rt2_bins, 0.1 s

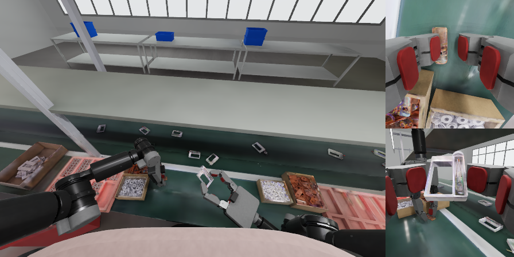R 349 -68 237, 60 78 16, 79 -61 -2, 32. L 418 192 13, 2 -7 -100, -98 -19 0, 33. Base. Camera 80 2 881, 69 -1 -73, 0 -100 1

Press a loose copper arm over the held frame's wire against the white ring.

0 128 128 128 128 128 128 198 127 127 128 128 128 128 176 128 128 128
